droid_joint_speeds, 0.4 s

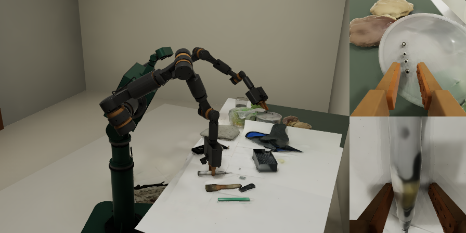R joints 58 86 108 98 142 -28 23, 512 -296 15, 0 1 -100, -29 96 1, 34. L joints -61 69 102 -63 -57 -50 -79, 859 429 91, 54 -47 -70, -66 -76 0, 16. Base. Head -14 62. Camera 481 -1760 820, -9 93 -34, 100 10 0

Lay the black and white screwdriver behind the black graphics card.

[0.00, 0.00, 0.00, 0.00, 0.00, 0.00, 0.00, 0.86, -0.23, 0.04, 0.10, 0.01, 0.12, -0.14, -0.20, 0.78, 0.000, 0.000, 0.000, 0.00, 0.00]
